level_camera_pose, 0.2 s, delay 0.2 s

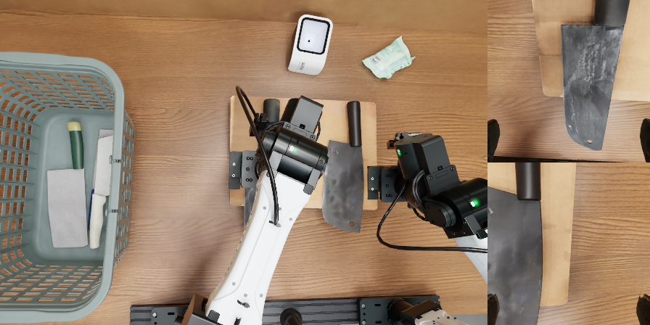R 381 671 38, 19 95 25, 98 -21 4, 92. L 95 659 37, -5 100 -4, 100 5 -1, 93. Camera 851, 9 99 9, 100 -9 0
R595668260519595525598479504092 L524665259495600496600505499093

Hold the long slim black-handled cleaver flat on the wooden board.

R595668258517595524598481503094 L524669259493599492600507499094
